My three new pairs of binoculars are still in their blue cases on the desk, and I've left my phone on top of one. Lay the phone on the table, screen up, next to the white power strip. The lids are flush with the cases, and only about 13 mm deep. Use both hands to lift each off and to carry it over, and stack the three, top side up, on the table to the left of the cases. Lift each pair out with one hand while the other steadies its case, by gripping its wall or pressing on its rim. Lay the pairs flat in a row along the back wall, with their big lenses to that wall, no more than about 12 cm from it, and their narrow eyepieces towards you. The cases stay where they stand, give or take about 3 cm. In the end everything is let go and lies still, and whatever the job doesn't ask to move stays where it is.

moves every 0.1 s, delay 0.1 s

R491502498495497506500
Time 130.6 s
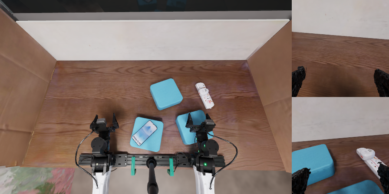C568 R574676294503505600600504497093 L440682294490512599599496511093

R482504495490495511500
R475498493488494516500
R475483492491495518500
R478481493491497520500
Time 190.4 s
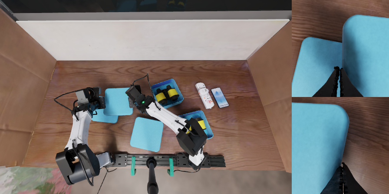C568 R479696327467583545594523527000 L429694323511582555599484504000

R452497484499495510500 L509519487499510488500
R452502480498495508500 L508521487499510488500
R450502482499495509500 L506520488500510487500
R453497483500495509500 L509517489501509487500
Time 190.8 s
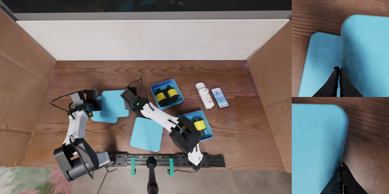C568 R471702326466583544593524527000 L421700321512584553599483503000

R455498481499495508500 L510516489501509487500
R456496483499496509500 L512514491502509487500
R455495484500495509500 L511515490501508487500
R462493484500495508500 L517509494502508488500
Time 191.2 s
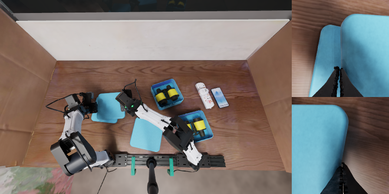C568 R464707324465584542593525527000 L414705318514585551598482504000

R464490485500495509500 L519505496503508488500
R464487485500496509500 L519503497504508488500
R462486485500495509500 L517503497504507488500
R465486484500495509500 L519501499504507488500
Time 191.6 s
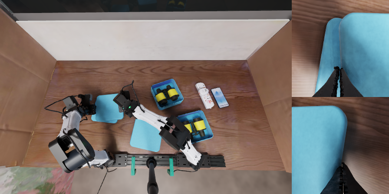C568 R460709324465584542593525527000 L411708316514586549598482503000

R467487483500495509500 L521499500505507488500
R467487483500495509500 L520498501505507488500
R466487484500495509500 L520497501505506488500
R466487484500495509500 L519498502505506488500
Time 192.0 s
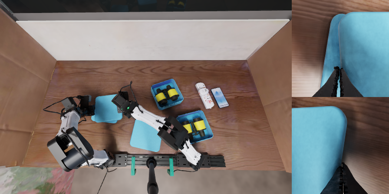C568 R458710323465584542593525528000 L409710315515586549598481503000

R465486485500495509500 L519497503506506488500
R467484485500495509500 L521495503506506488500
R469483485500496509500 L523494504506506489500
R471483485500496509500 L525493505506507489500
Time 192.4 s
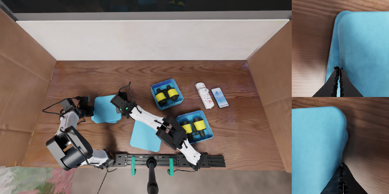C568 R457711323465584542593525528000 L407711314515586549598481504000

R472483485500495509500 L525493505506507488500
R472483485500495509500 L525493504506506488500
R472483485500495509500 L525493504506506488500
R472483484500495509500 L525494504505506488500
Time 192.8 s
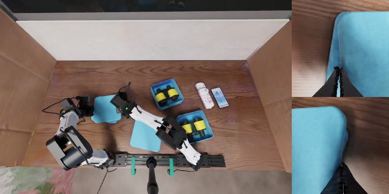C568 R456711323465584542593525528000 L407711315515586549598481503000

R472483484500495509500 L525494504505506488500
R467486485500495509500 L521497503505506488500
R463489485500495509500 L516500502505506488500
R461493485500495510500 L514504502505506488500
R462494484500495509500 L516505502506506489500
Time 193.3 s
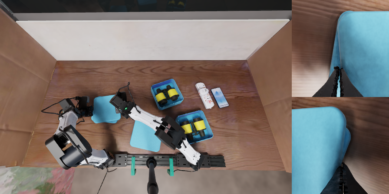C568 R455712323464583542592526528000 L405712314515586549598481503000

R466490485500495509500 L520502504506506489500
R468489486500495509500 L522501503506506488500
R469488486500495510500 L524504501505506488500
R470488486500495510500 L524503501505506488500
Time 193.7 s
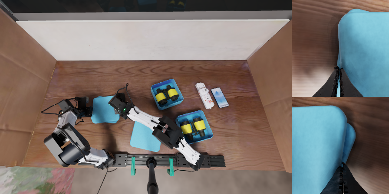C568 R452715323464583542592526529000 L403715315515586549598482502000

R471489485500495509500 L526503500504505488500
R472491485499495508500 L527505499504505487500
R473493484499495508500 L528506499504505487500
R474493484499495508500 L529508498503505487500
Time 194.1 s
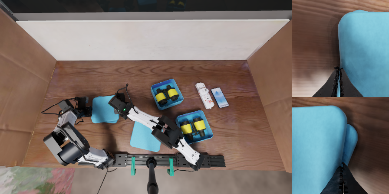C568 R452717323463583542592527529000 L402716316515585551598482502000

R474490484499495508500 L529507496503505487500
R475489483499495508500 L530506495502505487500
R475489483499495508500 L531505494502505487500
R475490483499495508500 L530504494502505487500
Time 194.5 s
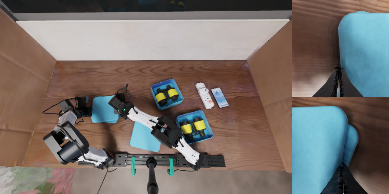C568 R451717323462582543592527529000 L402716316514585551598482502000

R476490483499495507500 L531505494502505487500
R476490482498495507500 L531505494502505487500
R476490482498495507500 L532505494502505487500
R476490482498495507500 L531504494502505487500
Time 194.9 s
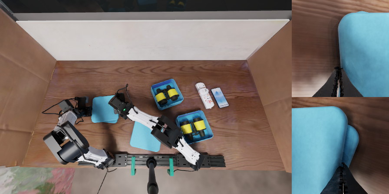C568 R451717324462582543592527528000 L402716316514585552598483502000

R476490482499495507500 L531504494502505487500
R477490483499495507500 L530503495502505487500
R477490483499495507500 L530503495502505487500
R485493488499497505500 L521502495501504489500
R494496492499499503500 L513502495501502492500
R502499497500500501500 L504501495500501494500
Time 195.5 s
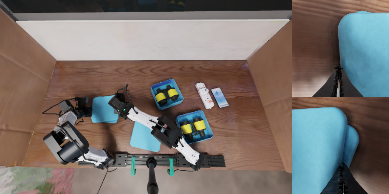C568 R451717324462582543592528528000 L402717316514584552598482502000

R510502502501502499500 L496500496500499497500
R516500502 L491499497
R522498502 L486498497
R525489503 L484489498
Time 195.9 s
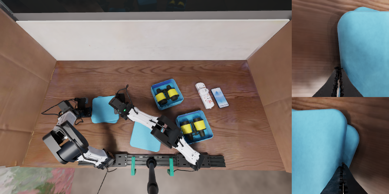C568 R451718324461581544591529528000 L401718315517585550598480502000

R526482503500502497500 L481478501
R524459504501503497500 L485457503504501502500
R522435507502503499500 L489441503504501502500
R524428505504505502500 L499440501506502504500
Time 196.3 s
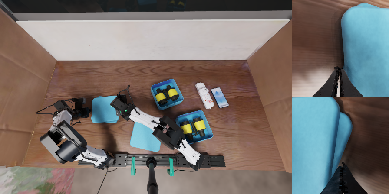C568 R456717319465585538592526528000 L400714312521587545597475503000

R524430503506506504500 L506444500508502506500
R533448495505508502500 L519463493506503505500
R543471486502509499500 L526477489504504504500
R550488482500511496500 L535490483501505502500
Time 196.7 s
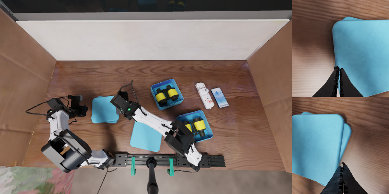C568 R460698317461583541592529528000 L403700311519585549598478500000

R551491482501511496500 L537496480500504501500
R549488482502511497500 L537497479499503501500
R547486481503511498500 L536497479499503501500
R545487480503511498500 L534497479499502501500
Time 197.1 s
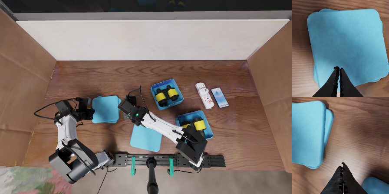C568 R473698308467586540594527521000 L416699306522585547597479492000

R546490480503511498500 L534499478498502501500
R547492481503512497500 L534499478498502501500
R548494481503512497500 L534500478498501501500
R548495480502512497500 L534500478498501501500
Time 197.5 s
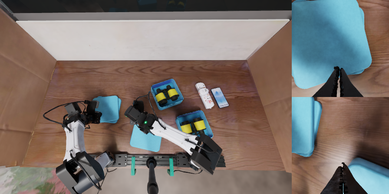C568 R484695300470586541595527515000 L428699300525586545597479486000

R549496479502511496500 L533501478498501501500
R549497479503511496500 L532501479498500501500
R548497480503511496500 L532502478498500500500
R549498480503512496500 L532503478498499500500
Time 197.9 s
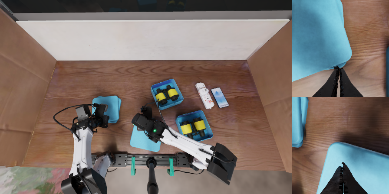C568 R495694290473587541596525509000 L441698294527586542596480480000

R548499481503512497500 L531504478497499500500
R549500480503512497500 L531504479497499500500
R549500481503512496500 L529504479497498501500
R548503481504512496500 L529504479497498501500
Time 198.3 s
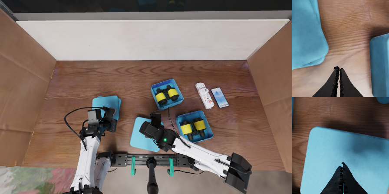C568 R507694281477588541597523503000 L453698288530587540594479473000

R545506483504512497500 L526504480497497501500
R536507491504510497500 L514505486497494501500
R533508494504510497500 L509505488498493501500
R532510494504509496500 L508505489498494501500
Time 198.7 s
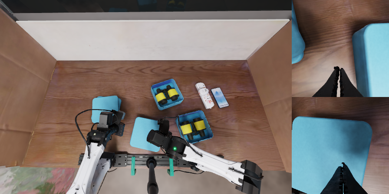C568 R516694273480589542597523497000 L464698283532587537593479469000

R532511494504508496500 L508504490499496501500
R528510497505508496500 L506504492499496501500
R526509498505507496500 L504504493499496501500
R525509500505507496500 L502504494500496501500
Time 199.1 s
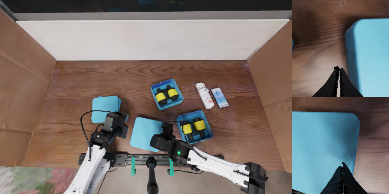C568 R521697269482589542597522494000 L469699280533588535592478469000

R522507502505507496500 L499504496500495501500
R521506503505506496500 L499503497500496501500
R521507502504506496500 L500503497501496502500
R521507503504505496500 L500503498501497502500
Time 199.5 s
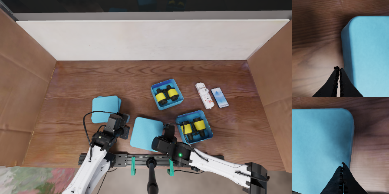C568 R523698268483589542597522492000 L471699279533588534592477469000

R521507503505505496500 L499503498501497501500
R521507502505505496500 L499502499501497501500
R519506503505505496500 L498502499501497501500
R517504505505505496500 L497502500501497501500
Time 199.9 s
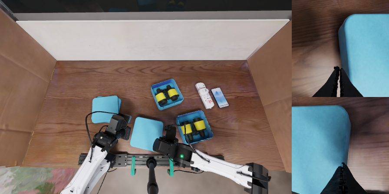C568 R525699266484589542597522491000 L472699278533588533592478469000

R516504506505505496500 L496502500502496501500
R516504507505504496500 L496502500502497501500
R516504507505504496500 L495502501502497501500
R516504507505504496500 L495502501501497501500
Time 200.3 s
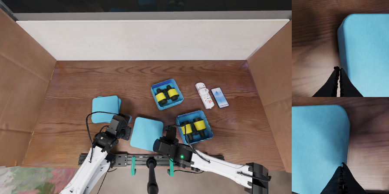C568 R526699266484589543597522491000 L472699278533588534592478469000

R513502506504504497500 L495502501
R508501505503503498500 L497501500
R505501503
R503501502
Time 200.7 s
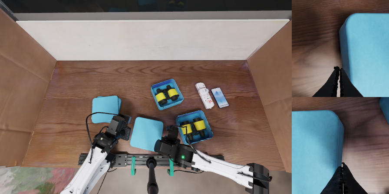C568 R529700267488588546598519489000 L472700278531588535593479471000

hold
hold
hold
R502505501 L500506502
R503511502 L500511505
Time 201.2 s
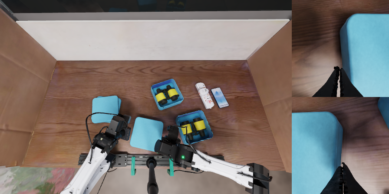C568 R529700267489588547598519488000 L472700278531588536593479471000

R501515502 L500516503
R498516501 L500517500
R496516500 L501517498
R495516500 L503515498
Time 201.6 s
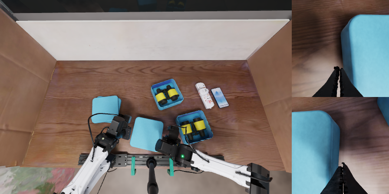C568 R530704268488587548597520487000 L472704279532587537593478471000

R493513500 L506512497
R491509500 L507509496
R490505500 L508505497
R489503501 L508503498
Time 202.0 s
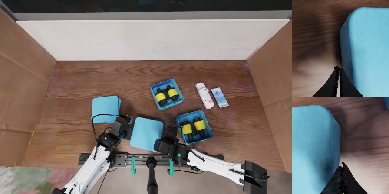C568 R529708269489587547597519487000 L474707279532588536593478470000

R486499501499498502500 L509501497
R483495501500498503500 L509499497499500499500
R481492501500498505500 L510498498499500497500
R479490501500498506500 L510497498499501496500
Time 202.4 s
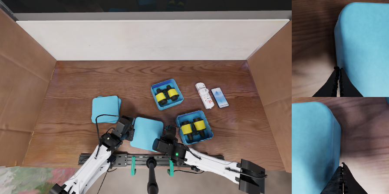C568 R528710269491588547598517487000 L476708277532588535593478470000

R478488501500498507500 L511497497498502496500
R477488501500497507500 L513497496498504495500
R476488500499497507500 L515496496498505494500
R476488500499497507500 L516496495498505494500
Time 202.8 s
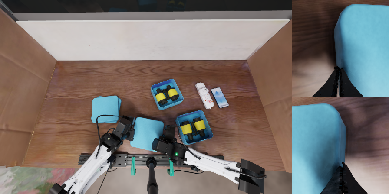C568 R526709270489587548597520487000 L477708278532588536593478471000

R476488499499497507500 L516496495498505494500
R477487499499497507500 L515496495497505494500
R477487500499497508500 L515496494497505493500
R477487500499497508500 L515495494497505493500
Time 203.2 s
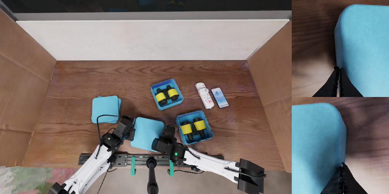C568 R526709270489587547597519487000 L477708278532588536593478471000

R477487499499497507500 L515495494497505493500
R477487499499497508500 L515495494497505493500
R477487500499497508500 L515495494497505493500
R477487499499497508500 L515495494497505493500
R477487499499497508500 L515495495497505493500
R477485500500497509500 L515493495499506493500
R477482500501497511500 L515490495500506492500
R477477500501497513500 L515486495503506490500
R477472500502497515500 L515481495505506489500
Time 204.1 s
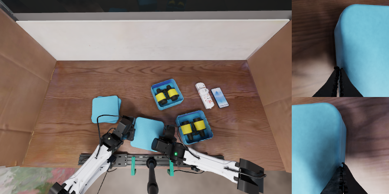C568 R526709270489587547597519487000 L477708278532588536593478471000

R477464500502497515500 L515473495504506489500
R478459500502497514500 L515469494503506490500
R478454500502497512500 L516463494501506492500
R479452500501497511500 L517452500502506492500
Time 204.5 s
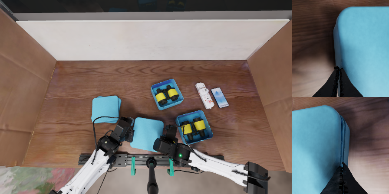C568 R526703269484586549596524488000 L476704276534585539593476470000

R479452500501497510500 L517448502502506492500
R479451500501497511500 L516449501502506492500
R479462500501497511500 L516462501502506492500
R479472500501497511500 L516473501502506491500
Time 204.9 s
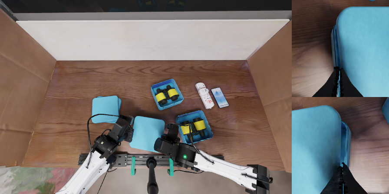C568 R526693269484586549596525488000 L477694276534585539593476471000

R479480500501497510500 L516480499501506491500
R480481500501497509500 L516481498501506491500
R480482500501497509500 L517481498501506491500
R480481500501497509500 L517482498501506491500
R480482500501497509500 L516482498501506492500
R480482500501497509500 L516482498501506492500
R473481504501497509500 L510482501501506492500
R467481508501496509500 L504482505502506492500
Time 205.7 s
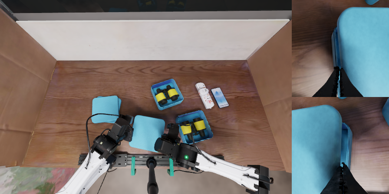C568 R526691269483586549596526488000 L476692277534585540593477471000

R457481514501496508500 L494482511502506493500
R453483517500495507500 L490483513503507493500
R450484519500494506500 L488482515504509493500
R449485520500493506500 L487482516505510494500
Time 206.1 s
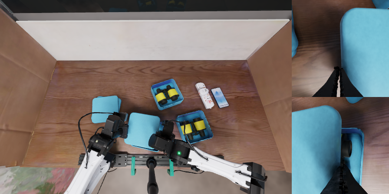C568 R518690274482585550596527488000 L468692282531585544595478477000

R448485520499493506500 L487483516504511494500
R447485519499493507500 L486484517504511495500
R446484519499493507500 L486484518504511495500
R445485519499493507500 L486484519505510494500
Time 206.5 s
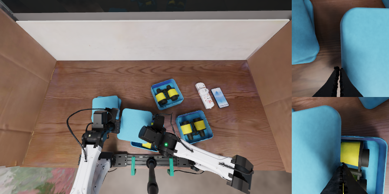C568 R507689282482585550596526490000 L457692288528585545596480479000

R445485519499492507500 L485485519504509494500
R444486519499492508500 L485484520505509494500
R444486518499492509500 L485483521505509494500
R443486517499491509500 L485484521505508493500
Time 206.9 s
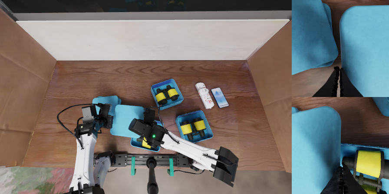C568 R495687290482585550596525493000 L445692294525586544596482480000

R443487516499491509500 L485485521504508493500
R443487516499490510500 L485486521504507493500
R443489515498490510500 L484487522504507493500
R442490515498490510500 L484489522504507492500
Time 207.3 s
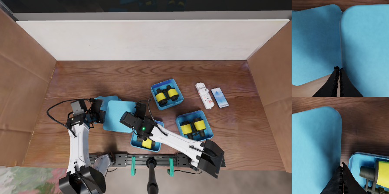C568 R484686298479584550596527496000 L434691301523587544597484481000

R442497513498490509500 L484496522503507492500
R443504512497490508500 L486501521502507491500
R445513510496490507500 L488508520501506491500
R446518510496491507500 L489513521501506490500
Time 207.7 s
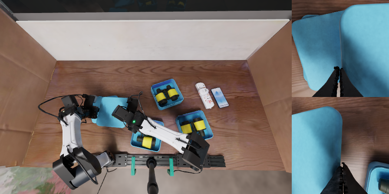C568 R472689305476584549596528498000 L422693308523588542597483483000

R454512504497491507500 L498508516502507490500
R457512501497492507500 L501509514502507490500
R458509500497492508500 L503507514503506490500
R457509500497492508500 L502509515502505490500
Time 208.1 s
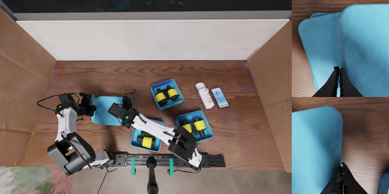C568 R465697309477585548597526499000 L415700312525589539596480482000

R462505497497492508500 L507505511502505490500
R463502496497492508500 L509503510502505490500
R463499496497492509500 L509501510503505490500
R463499496497492509500 L509501510503504490500
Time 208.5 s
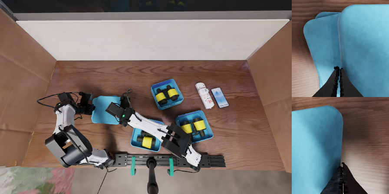C568 R462702312478585547597525500000 L412704314526589537596479482000

R466499494497492509500 L511501508503504490500
R466497493497492509500 L512499508503504490500
R465496494497492510500 L511499509504504490500
R465494494498493510500 L511498508504504491500
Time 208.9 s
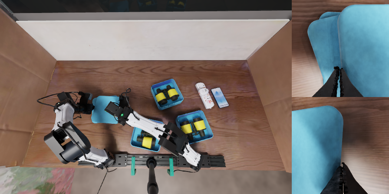C568 R460704313478586547597525500000 L410706315527589537596478482000

R466495493497493510500 L512498507503504491500
R466495493497492509500 L512498508503504491500
R467493492498492509500 L514498507503504490500
R469493490497492509500 L516497505503504490500
